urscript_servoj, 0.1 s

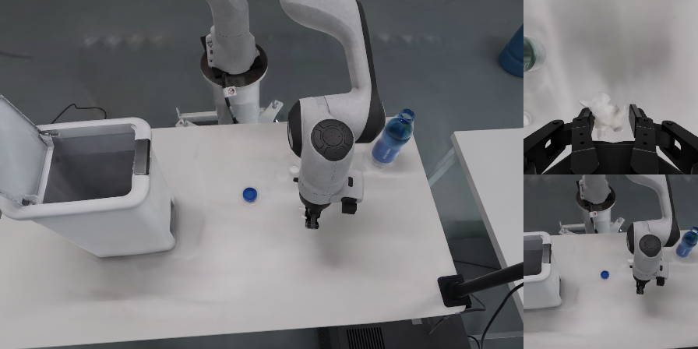R joints 19 33 -21 -105 19 135 -120, 648 2 98, 1 3 -100, 89 -46 -1, 39. Camera 898 -223 881, -44 16 -88, 33 94 1
servoj([0.3376, 0.5797, -0.3736, -1.8306, 0.3350, 2.3620, -2.0948])
rq_move(137)

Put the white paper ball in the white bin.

servoj([0.4178, 0.4163, -0.4996, -1.8333, 0.2423, 2.1869, -1.7905])
rq_move(255)
